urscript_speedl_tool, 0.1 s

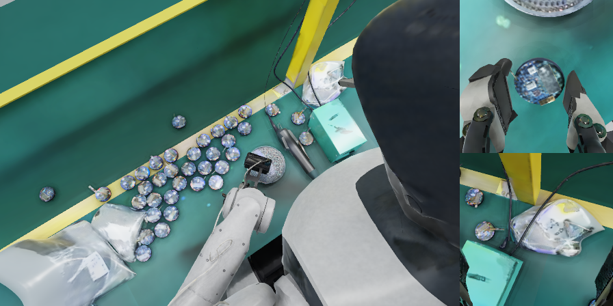R 331 807 510, -60 61 52, 65 -2 76, 121. L 66 967 181, 10 95 30, 95 0 -31, 43. Camera 1019, 0 95 31, 100 0 0

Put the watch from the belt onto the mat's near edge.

speedl(in_tool([0.000, 0.000, 0.000, 0.00, 0.00, 0.00]), a=5) # right
rq_move(0) # right
speedl(in_tool([-0.036, 0.007, 0.069, 0.00, -0.03, 0.02]), a=5) # left
rq_move(189) # left
